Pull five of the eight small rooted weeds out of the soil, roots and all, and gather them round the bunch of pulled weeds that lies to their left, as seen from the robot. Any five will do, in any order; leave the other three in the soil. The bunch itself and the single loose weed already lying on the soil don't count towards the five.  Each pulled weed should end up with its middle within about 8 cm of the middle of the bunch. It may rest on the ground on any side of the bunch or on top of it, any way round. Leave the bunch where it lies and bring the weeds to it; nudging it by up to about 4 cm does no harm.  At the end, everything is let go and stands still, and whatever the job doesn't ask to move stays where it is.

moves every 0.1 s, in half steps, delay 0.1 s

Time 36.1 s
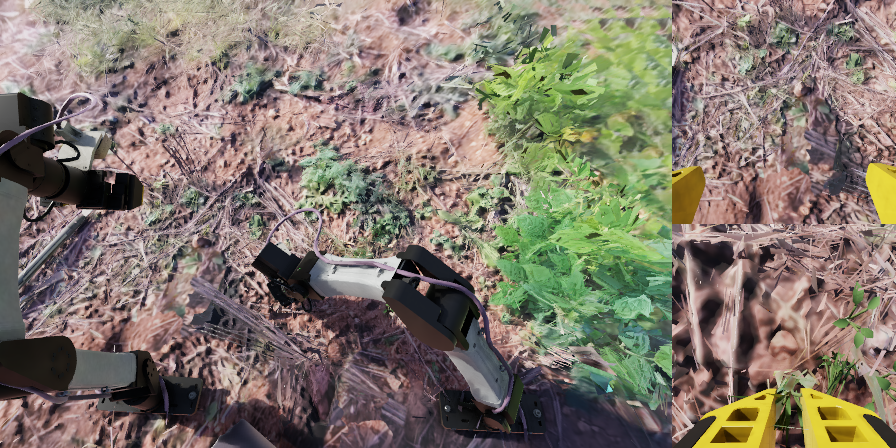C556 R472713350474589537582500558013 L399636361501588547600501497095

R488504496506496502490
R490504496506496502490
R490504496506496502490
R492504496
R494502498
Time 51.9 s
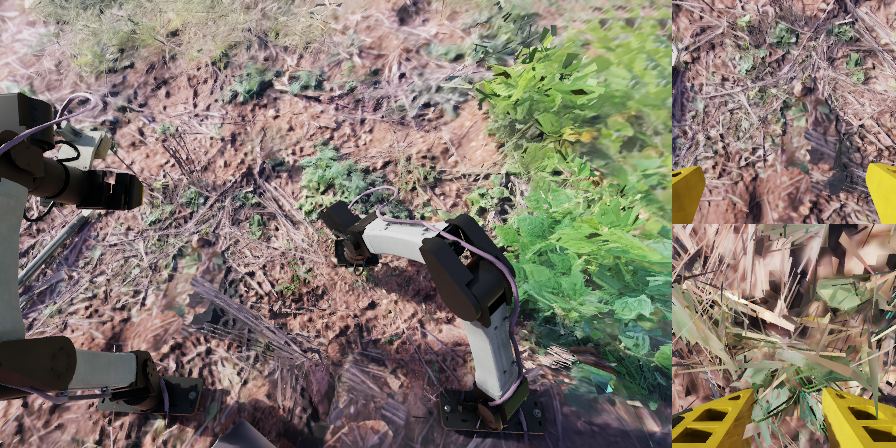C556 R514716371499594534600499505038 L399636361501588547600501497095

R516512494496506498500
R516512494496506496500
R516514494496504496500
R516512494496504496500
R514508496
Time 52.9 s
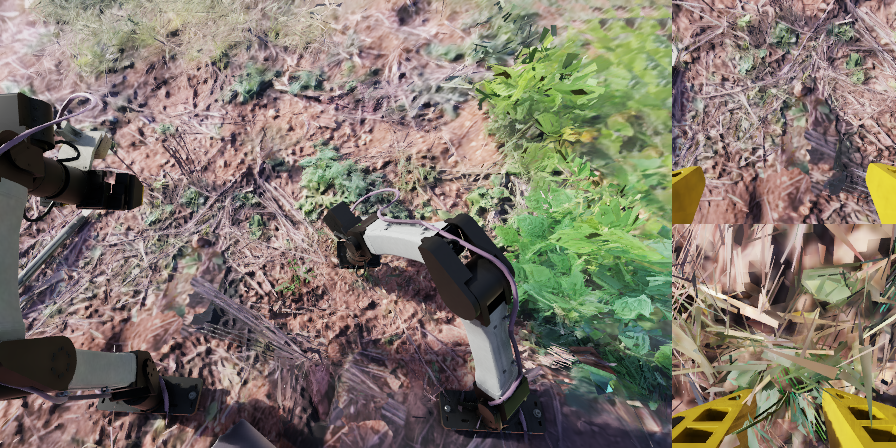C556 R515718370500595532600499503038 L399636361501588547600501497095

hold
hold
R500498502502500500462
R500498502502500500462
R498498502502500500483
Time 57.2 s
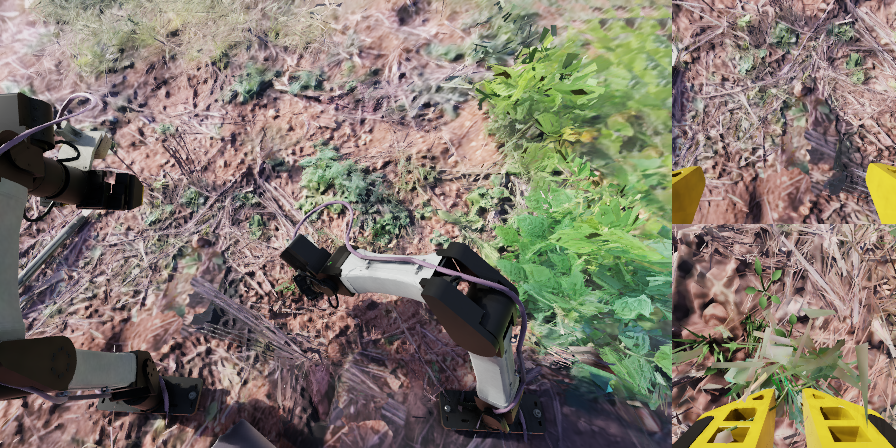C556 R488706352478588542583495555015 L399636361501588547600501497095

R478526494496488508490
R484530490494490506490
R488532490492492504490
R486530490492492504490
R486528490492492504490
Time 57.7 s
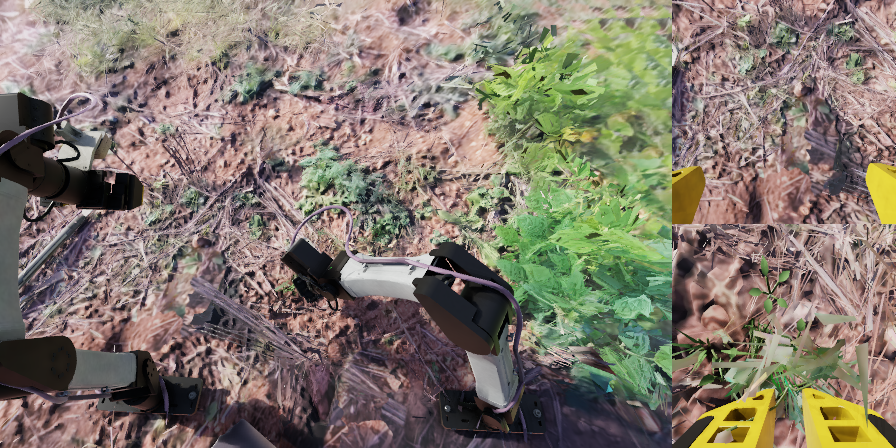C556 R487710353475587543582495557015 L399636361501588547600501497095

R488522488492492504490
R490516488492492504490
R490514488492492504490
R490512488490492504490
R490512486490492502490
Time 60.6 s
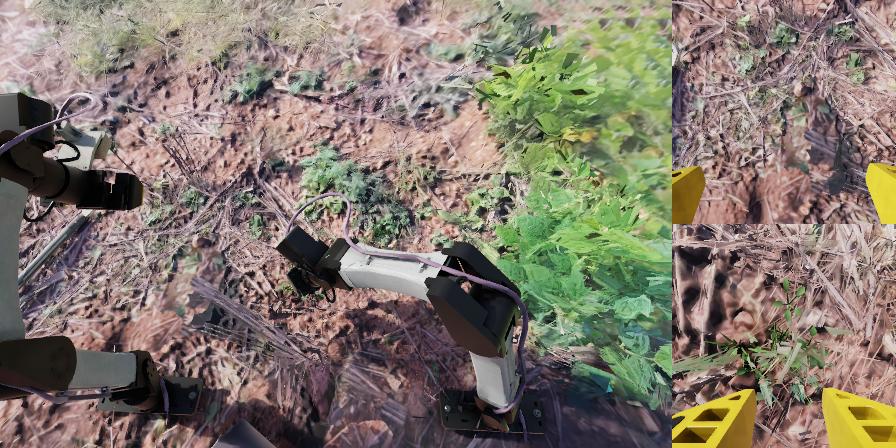C556 R484699352472588539581500559038 L399636361501588547600501497095

R507424448
R507452462
R510472482
R508474492
R504472494
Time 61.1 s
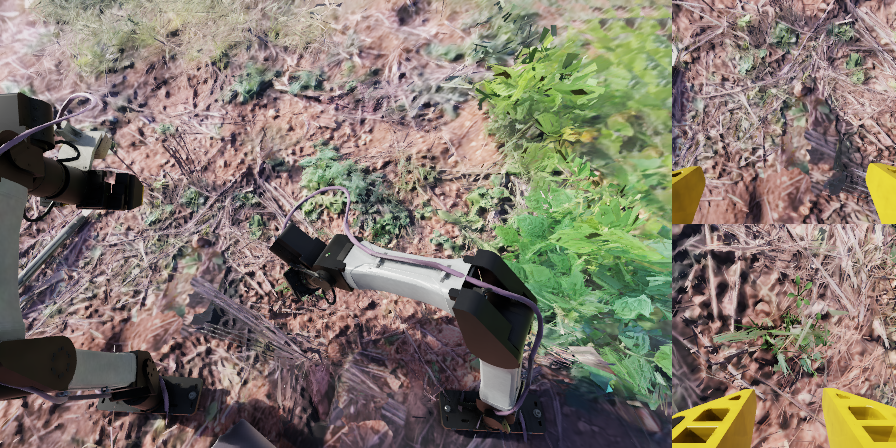C556 R485690346473589538580499559038 L399636361501588547600501497095

R502470496
R498470496504500504500
R496474496504498504500
R494484498
R498496496
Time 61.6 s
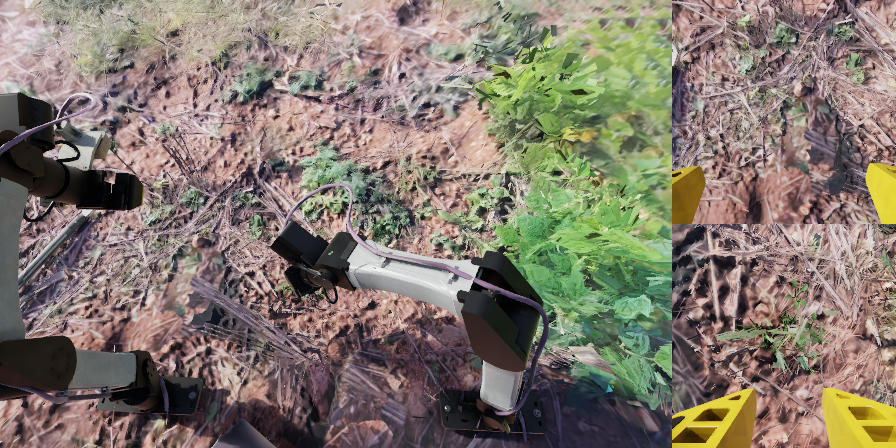C556 R485687345473588539581499559038 L399636361501588547600501497095

R500504498
R500504498
R500504500
R500504500
R500504500
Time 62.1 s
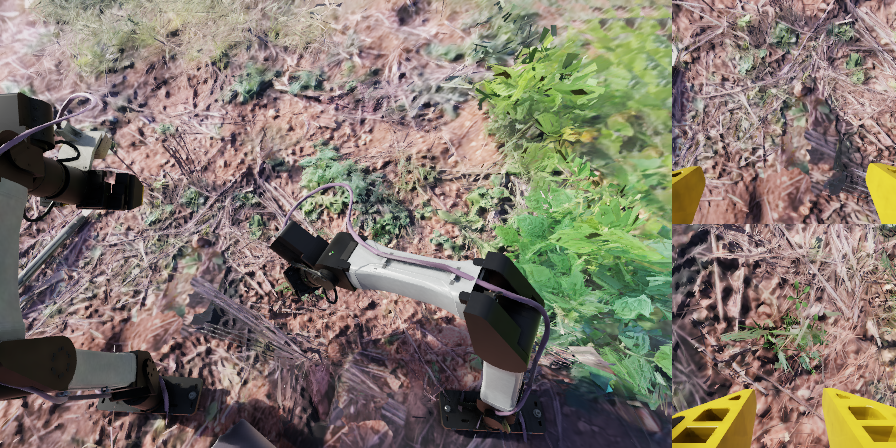C556 R485686345472588539581499559038 L399636361501588547600501497095

hold
hold
hold
hold
hold
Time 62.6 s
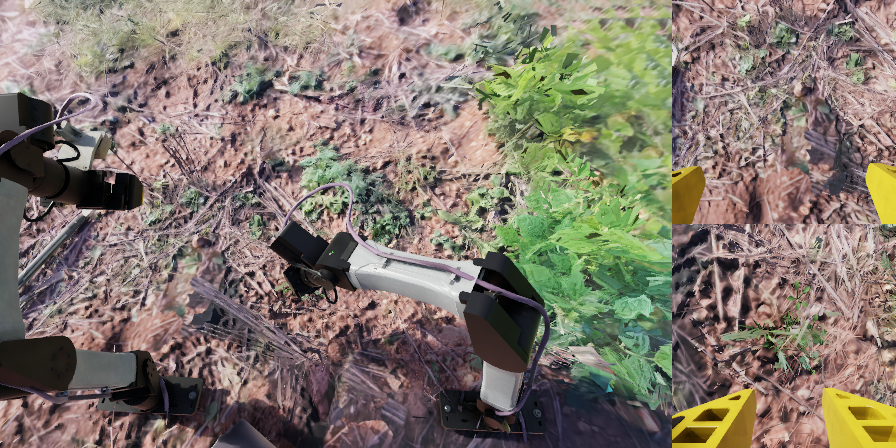C556 R485686345472588539581499559038 L399636361501588547600501497095

hold
hold
hold
hold
hold
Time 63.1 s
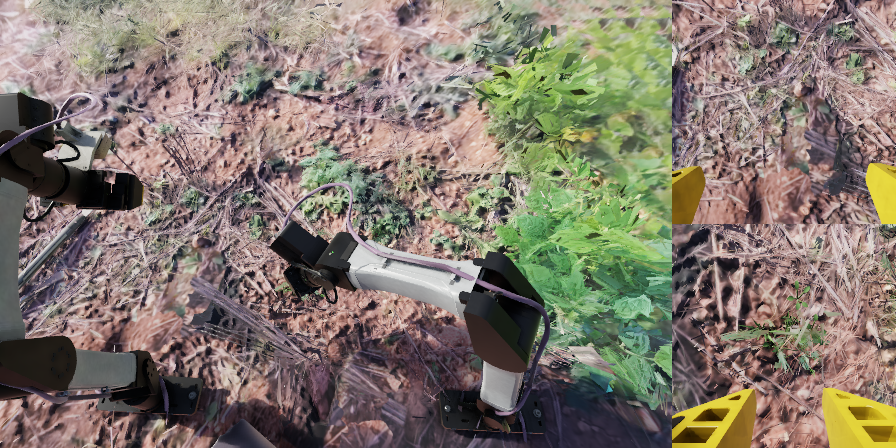C556 R485686345472588539580499559038 L399636361501588547600501497095

done
